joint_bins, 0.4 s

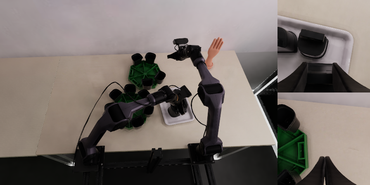R joints 8 131 -117 11 51 -9, 568 -200 182, 53 21 -82, 21 -97 -11, 0. L joints -65 128 -111 -3 49 8, 254 -194 132, 18 -46 -87, -93 -36 0, 37. Camera -178 41 1010, 50 0 -86, -1 -100 -1

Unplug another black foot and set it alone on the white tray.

128 128 128 128 128 128 0 128 131 136 128 118 129 66
